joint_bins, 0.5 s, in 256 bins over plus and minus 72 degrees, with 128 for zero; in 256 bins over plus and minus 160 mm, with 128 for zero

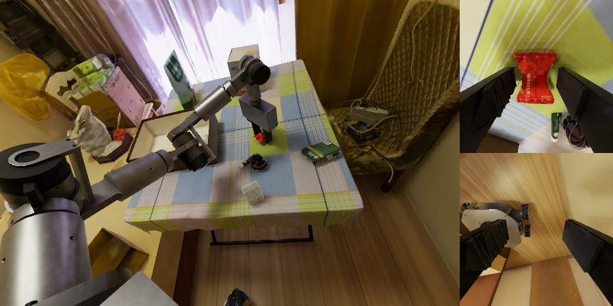R joints 136 -70 -54 -107 13 149 -8, 439 -445 -1, -30 2 -95, 1 -100 -2, 72. L joints -2 68 -62 -55 -41 105 -13, 752 337 23, 0 0 -100, -37 -93 0, 54. Base. Head 35 55. Camera 291 27 596, 44 51 -74, 50 -82 -27

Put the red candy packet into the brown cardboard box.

128 128 128 128 128 128 128 255 129 128 128 130 128 126 129 154 128 128 128 128 128
